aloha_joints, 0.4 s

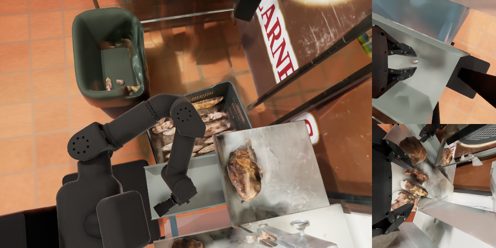R joints 32 -23 -79 -153 -17 73 80, 266 -442 148, 76 30 -58, 37 -93 1, 108. L joints -108 20 -126 -134 16 41 -48, 271 29 -78, 0 0 -100, -44 90 0, 38. Camera 194 59 1148, 13 23 -96, 98 -18 9
[-1.891, 0.349, -2.208, -2.340, 0.279, 0.713, -0.838, 0.36, 0.552, -0.403, -1.381, -2.668, -0.291, 1.269, 1.404, 1.00]

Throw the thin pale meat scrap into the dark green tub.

[-1.853, 0.356, -2.202, -2.328, 0.237, 0.721, -0.858, 0.35, 0.552, -0.403, -1.381, -2.668, -0.291, 1.269, 1.404, 1.00]
